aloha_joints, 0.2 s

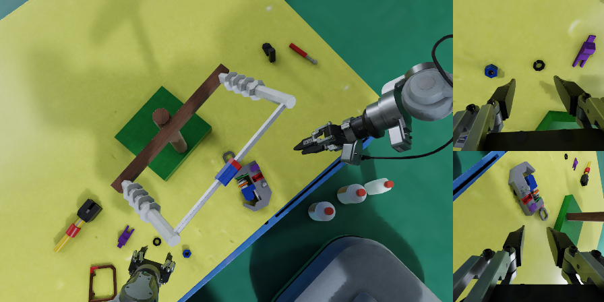R joints 51 26 -116 106 3 18 -12, 460 -154 143, 33 63 -70, 57 46 68, 32. L joints -42 -37 107 -93 114 -32 -18, 516 279 66, 26 -20 -95, 85 51 12, 51. Camera 463 91 957, 14 -13 -98, -67 -74 0
[-0.738, -0.652, 1.862, -1.625, 1.986, -0.562, -0.310, 0.51, 0.897, 0.453, -2.026, 1.851, 0.057, 0.321, -0.213, 0.32]

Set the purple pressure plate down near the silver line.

[-0.761, -0.705, 1.902, -1.518, 2.055, -0.541, -0.442, 0.51, 0.897, 0.453, -2.026, 1.851, 0.057, 0.321, -0.213, 0.32]
